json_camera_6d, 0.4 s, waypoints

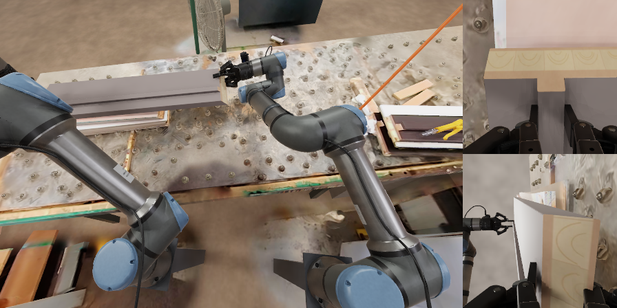R -70 -356 904, -96 20 17, 25 47 85, 34. L -826 -218 824, 5 50 86, -8 -86 50, 27. Camera 766, -4 -46 -89
{"right": {"position": [-0.070, -0.356, 0.904], "rotation": [-0.092, -0.858, 0.505, 0.248, 0.471, 0.847], "gripper": 0.034}, "left": {"position": [-0.826, -0.218, 0.824], "rotation": [-0.995, 0.097, 0.000, -0.084, -0.859, 0.505], "gripper": 0.027}}

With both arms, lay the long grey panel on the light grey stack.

{"right": {"position": [-0.081, -0.353, 0.916], "rotation": [-0.090, -0.848, 0.523, 0.249, 0.489, 0.836], "gripper": 0.000}, "left": {"position": [-0.836, -0.218, 0.832], "rotation": [-0.995, 0.096, -0.002, -0.083, -0.850, 0.520], "gripper": 0.000}}
